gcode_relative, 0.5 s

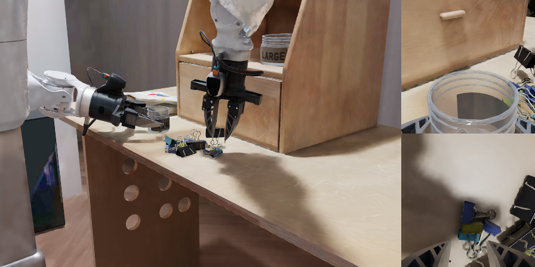R 404 -119 40, -5 11 -99, -45 88 12, 27. L 381 73 35, 69 -68 -26, -70 -71 0, 50. Camera -197 -792 323, 61 74 -29, 77 -64 -1

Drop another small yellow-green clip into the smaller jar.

T1 G91 G1 X-3.1 Y-0.5 Z-5.8 A0.1 B-0.1 C-2.7 S26.7
T2 G91 G1 X0.0 Y0.0 Z0.0 A0.0 B0.0 C0.0 S8.8
